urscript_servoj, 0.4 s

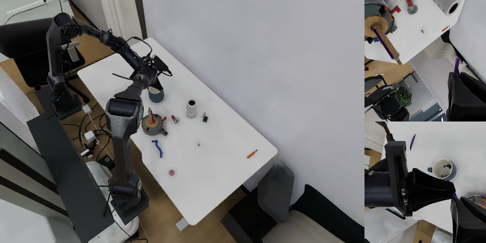R joints 41 114 -86 18 33 22, 359 73 288, 30 51 -81, 22 -86 -46, 4. L joints -1 113 -60 -79 59 -5, 374 102 262, 19 -85 -48, 79 -16 59, 7. Camera -2 -611 1095, 34 43 -84, 78 -62 0
servoj([0.7118, 1.9855, -1.5063, 0.3124, 0.5758, 0.3797]) # right
rq_move(246) # right
servoj([-0.0148, 1.9722, -1.0510, -1.3819, 1.0242, -0.0904]) # left
rq_move(238) # left

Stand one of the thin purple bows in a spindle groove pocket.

servoj([0.7120, 1.9855, -1.5041, 0.3110, 0.5732, 0.3827]) # right
rq_move(255) # right
servoj([-0.0125, 1.9719, -1.0498, -1.3814, 1.0239, -0.0885]) # left
rq_move(203) # left
